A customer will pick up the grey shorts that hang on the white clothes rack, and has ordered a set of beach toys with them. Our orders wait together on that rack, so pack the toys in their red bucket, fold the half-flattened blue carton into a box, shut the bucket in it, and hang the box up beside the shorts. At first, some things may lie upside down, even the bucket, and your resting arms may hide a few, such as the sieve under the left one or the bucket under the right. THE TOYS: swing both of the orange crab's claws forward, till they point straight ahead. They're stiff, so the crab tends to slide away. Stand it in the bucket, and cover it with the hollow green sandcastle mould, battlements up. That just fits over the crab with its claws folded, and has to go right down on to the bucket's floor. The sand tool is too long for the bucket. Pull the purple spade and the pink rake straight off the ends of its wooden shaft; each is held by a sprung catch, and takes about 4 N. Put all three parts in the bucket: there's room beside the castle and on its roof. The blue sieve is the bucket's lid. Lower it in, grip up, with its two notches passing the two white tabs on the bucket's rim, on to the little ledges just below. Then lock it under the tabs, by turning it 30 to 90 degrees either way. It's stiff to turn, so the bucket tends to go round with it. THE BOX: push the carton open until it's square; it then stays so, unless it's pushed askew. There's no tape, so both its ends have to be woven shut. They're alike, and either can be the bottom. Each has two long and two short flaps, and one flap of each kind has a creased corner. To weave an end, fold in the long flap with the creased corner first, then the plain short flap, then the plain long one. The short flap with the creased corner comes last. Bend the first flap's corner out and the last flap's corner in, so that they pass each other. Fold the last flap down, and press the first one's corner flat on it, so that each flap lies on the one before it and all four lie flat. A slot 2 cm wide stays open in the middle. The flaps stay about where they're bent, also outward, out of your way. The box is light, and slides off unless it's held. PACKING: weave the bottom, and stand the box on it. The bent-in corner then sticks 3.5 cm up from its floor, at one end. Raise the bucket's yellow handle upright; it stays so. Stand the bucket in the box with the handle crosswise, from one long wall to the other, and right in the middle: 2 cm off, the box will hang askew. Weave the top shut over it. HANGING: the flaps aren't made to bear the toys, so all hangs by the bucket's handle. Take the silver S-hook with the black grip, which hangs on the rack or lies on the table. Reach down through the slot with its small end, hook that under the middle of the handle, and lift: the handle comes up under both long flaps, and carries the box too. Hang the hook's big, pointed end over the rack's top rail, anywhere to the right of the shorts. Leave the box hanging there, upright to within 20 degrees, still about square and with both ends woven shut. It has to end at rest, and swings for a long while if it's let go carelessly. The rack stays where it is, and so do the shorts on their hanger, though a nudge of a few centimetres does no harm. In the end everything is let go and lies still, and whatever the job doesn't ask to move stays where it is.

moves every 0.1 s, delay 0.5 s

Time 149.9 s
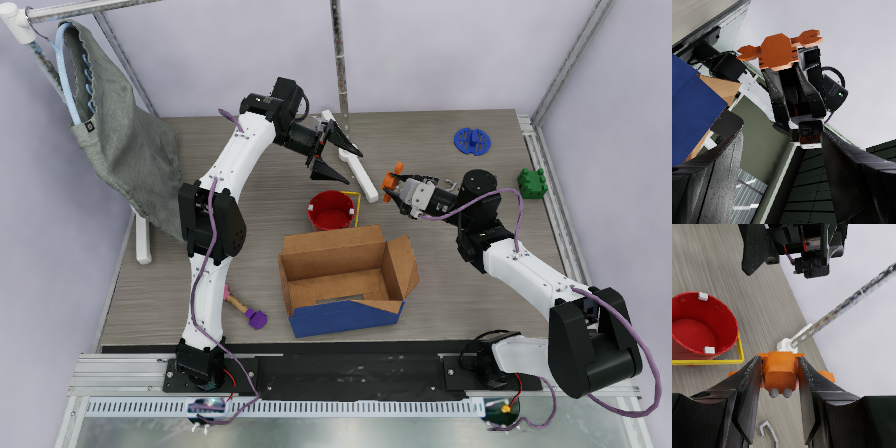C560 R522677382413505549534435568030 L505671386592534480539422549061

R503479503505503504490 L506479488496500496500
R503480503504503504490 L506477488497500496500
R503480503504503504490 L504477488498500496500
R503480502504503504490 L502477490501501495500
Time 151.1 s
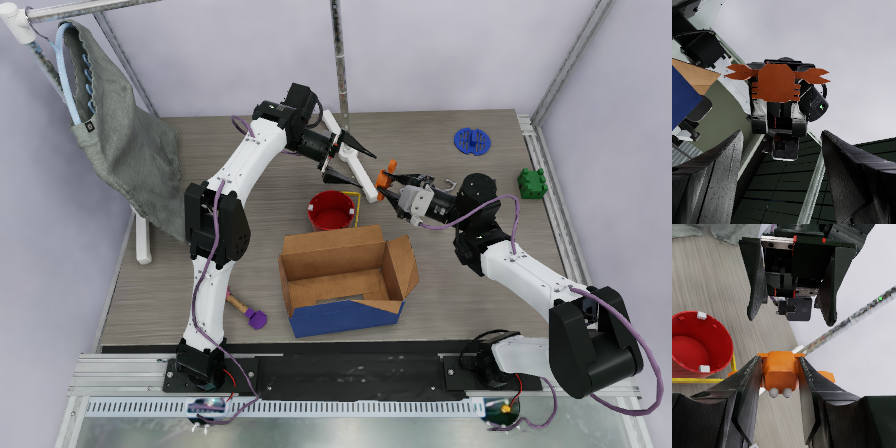C560 R519673380410499544533430564030 L512670383592531475539434564061

R503480503504503504490 L497481492502501495500
R503480503504503504490 L497485494502501496500
R503480502505502503490 L498492497501501497500
R503481502505502503490 L499496498
R502483502505502502490 L499497498
R502486502504501502490 L499497498
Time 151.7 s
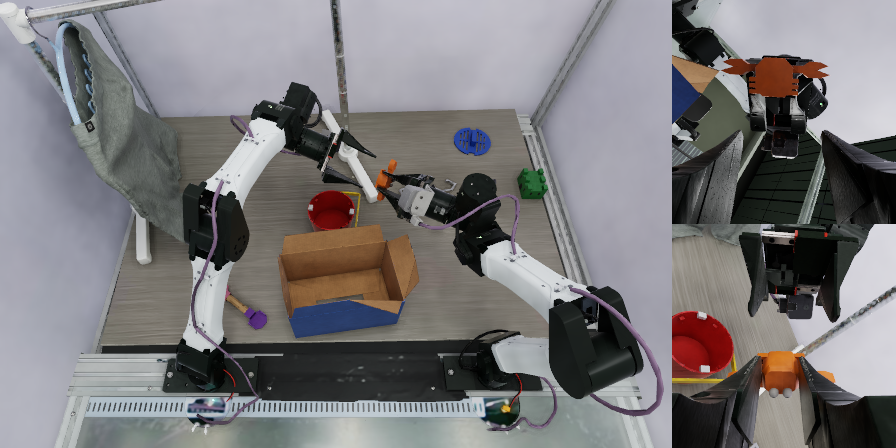C560 R519673380410499544533431564030 L512667382592530476538432563061

R502487502503501502490 L499497498
R501487502503501502490 L499497498
R501488502503501501490 L499497498
R502488502504501501490 L499497499
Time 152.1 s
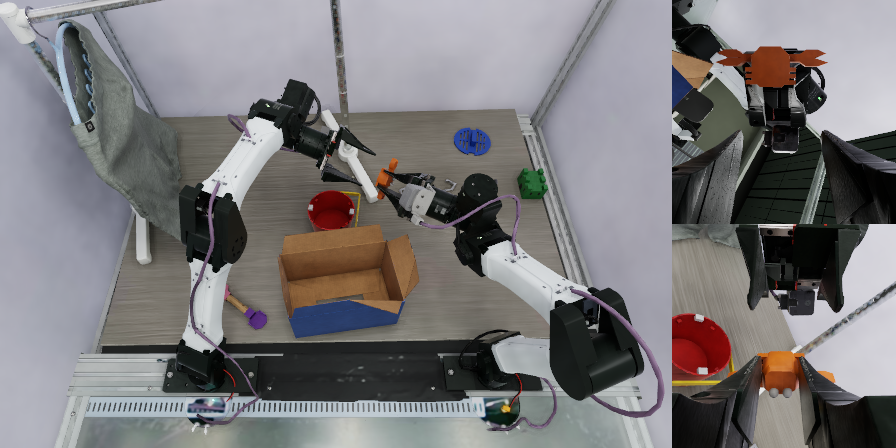C560 R519672380411497545534431563030 L511666381593529476538431562061

R502488502504501501490 L499497499
R502488502504501501490 L499497499
R502488502504501501490 L499498500
R502488502504501501490 L499498500
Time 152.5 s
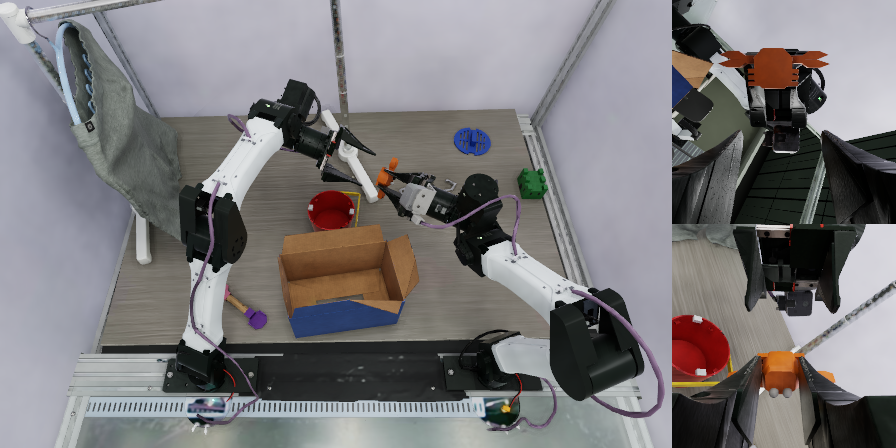C560 R519671380411497546535431563030 L511666381593529476538431562061

R501488502503501501490 L499498500
R501490501503501501490 L499498500
R500494501
R501498501
